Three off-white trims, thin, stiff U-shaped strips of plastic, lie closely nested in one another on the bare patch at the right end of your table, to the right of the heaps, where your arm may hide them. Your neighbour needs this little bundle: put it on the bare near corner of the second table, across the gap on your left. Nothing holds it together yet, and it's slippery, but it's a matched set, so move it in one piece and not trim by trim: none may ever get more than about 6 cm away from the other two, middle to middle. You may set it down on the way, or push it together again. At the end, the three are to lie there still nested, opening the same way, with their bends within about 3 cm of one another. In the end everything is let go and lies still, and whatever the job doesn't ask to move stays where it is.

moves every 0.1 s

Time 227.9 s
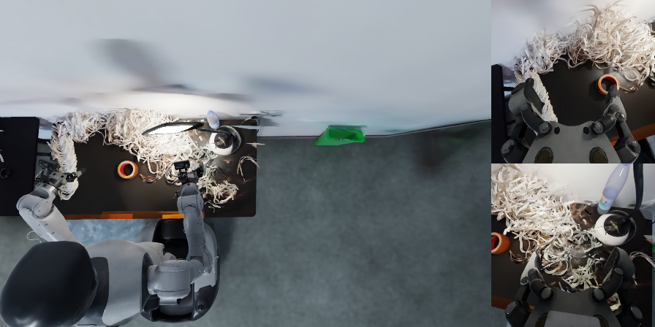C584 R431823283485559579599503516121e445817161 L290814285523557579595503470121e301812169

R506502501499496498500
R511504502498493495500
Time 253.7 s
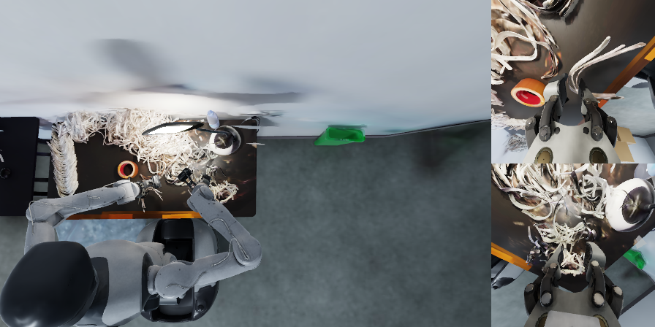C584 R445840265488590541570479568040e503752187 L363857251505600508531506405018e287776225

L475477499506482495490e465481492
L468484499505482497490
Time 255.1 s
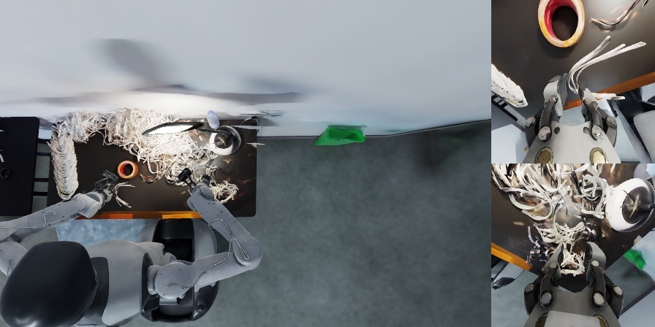C584 R445840265488590541570479568040e503752187 L323846251502596529588512454018e254764202

L475497498502488499490
L476497497502489498490
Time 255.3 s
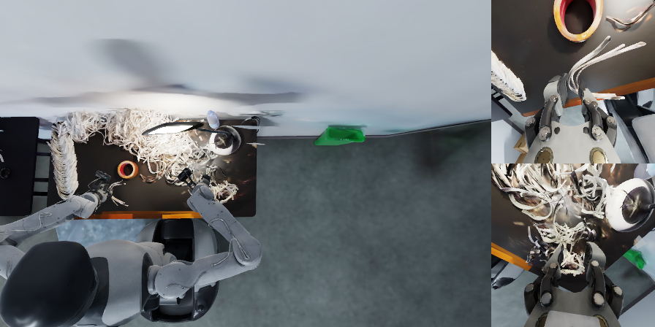C584 R445840265488590541570479568040e503752187 L318846251500595531592512462018e251762197

L470496498503485497490
L474498498501488499490e491497478
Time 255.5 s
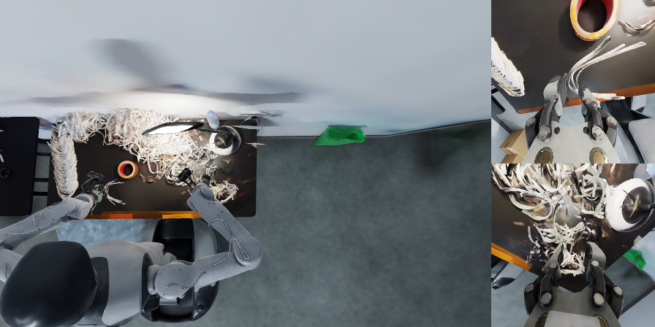C584 R445840265488590541570479568040e503752187 L312845251498594533595511472018e248760193

L476498497502488499490e492498479
L470497496503484498490
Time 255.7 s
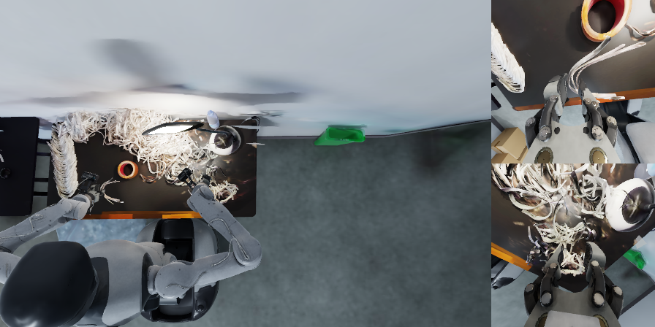C584 R445840265488590541570479568040e503752187 L307844251497594534598510482018e247760189

L475499496501489499490
L476499497502489498490
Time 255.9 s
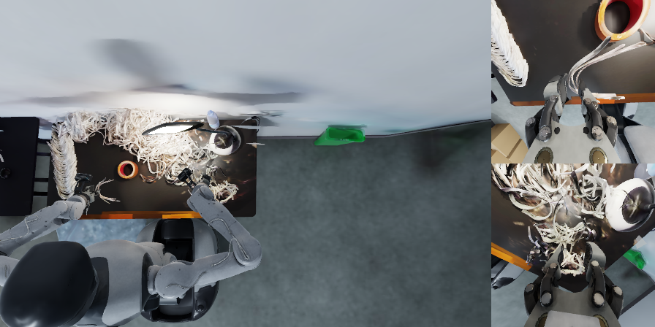C584 R445840265488590541570479568040e503752187 L303844251495594535599510488018e246758186

L470498497503485497490
L473499496501488499490
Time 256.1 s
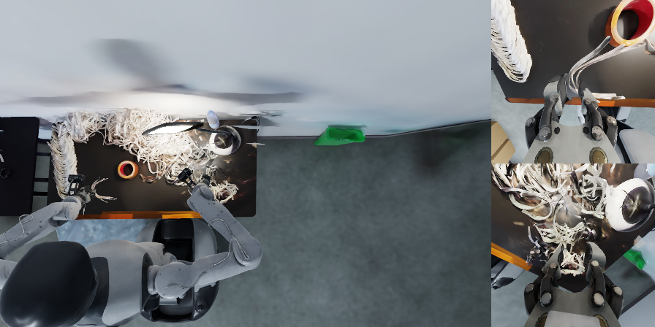C584 R445840265488590541570479568040e503752187 L297844250494593536600507499018e244755182

L474499496501489499490
L469498496502485498490
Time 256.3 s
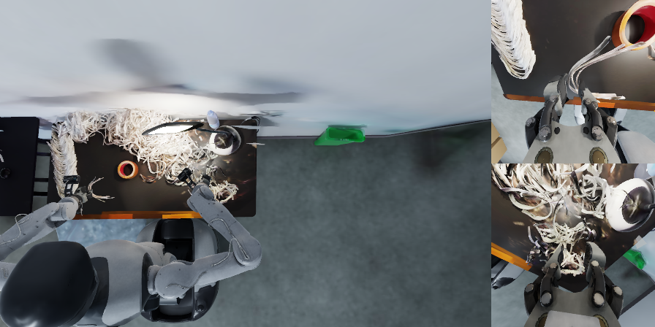C584 R445840265488590541570479568040e503752187 L291843250491593537599506509018e243752179

L471499495501487500490
L471500495501488500490
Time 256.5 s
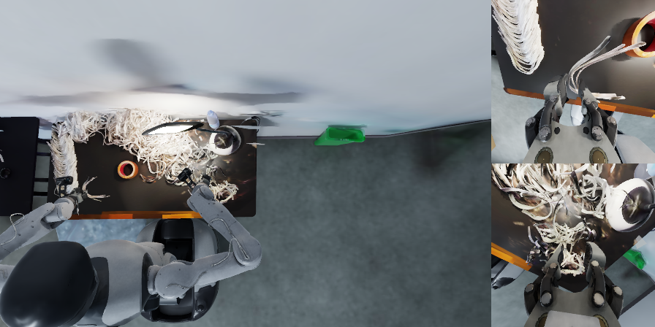C584 R445840265488590541570479568040e503752187 L287843249489592536599506516018e242750177

L467500495502485498490
L469500496501488499490
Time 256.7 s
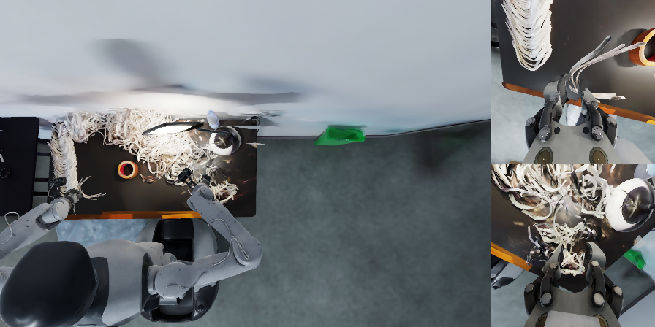C584 R445840265488590541570479568040e503752187 L279843248486592536596503528018e242746174

L471500496501488499490
L467500495502485499490
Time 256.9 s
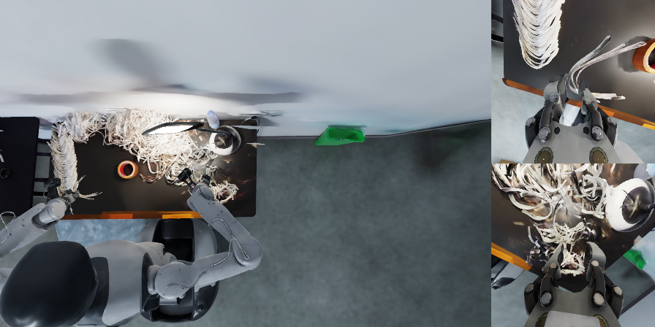C584 R445840265488590541570479568040e503752187 L274843248484592536593502537018e241744172

L470501496501488500490
L471501495501488499490
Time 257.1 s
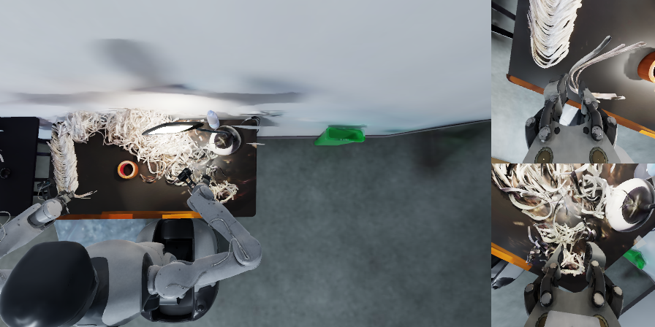C584 R445840265488590541570479568040e503752187 L268843247482592536589501545018e241741171

L467501494502485498490
L470501494501487500490
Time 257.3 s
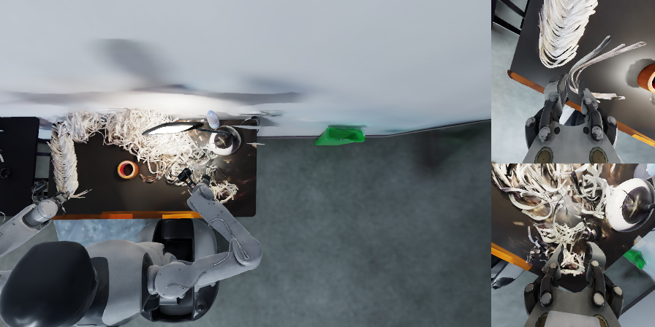C584 R445840265488590541570479568040e503752187 L262843246479591535584499554018e241739170

L471501495501488499490
L467501494502485498490
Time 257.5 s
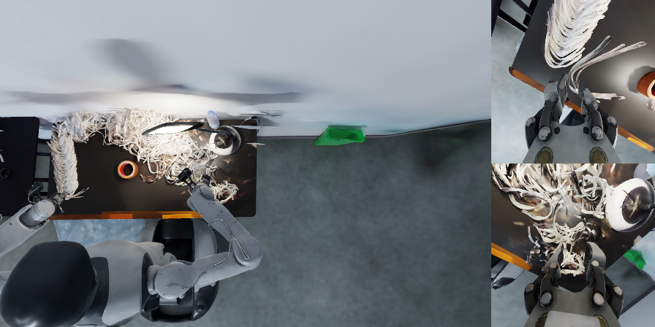C584 R445840265488590541570479568040e503752187 L257843245478592534579497561018e241737169

L468500495501487500490
L471500495501488499490
